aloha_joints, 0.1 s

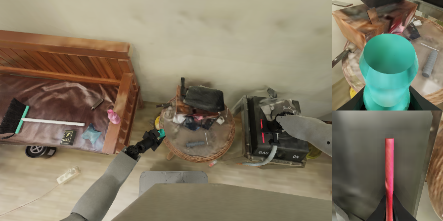R joints -32 -53 84 53 85 36 4, 410 -534 143, -1 -1 -100, 12 99 -1, 8. L joints -15 24 -28 -80 4 -9 20, 373 83 205, 57 -67 -48, -76 -65 0, 43. Torso joints -217. Base. Head 0 68. Camera 159 60 1115, 37 0 -93, 0 -100 0
[-0.267, 0.426, -0.487, -1.389, 0.071, -0.148, 0.353, 0.48, -0.559, -0.932, 1.473, 0.920, 1.492, 0.627, 0.077, 0.08, -0.217, 0.000, 0.000, 0.000, 0.000, 1.194]

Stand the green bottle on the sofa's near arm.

[-0.279, 0.435, -0.481, -1.409, 0.077, -0.143, 0.353, 0.33, -0.585, -0.932, 1.526, 0.921, 1.462, 0.614, 0.077, 0.00, -0.217, 0.000, 0.000, 0.000, 0.000, 1.193]
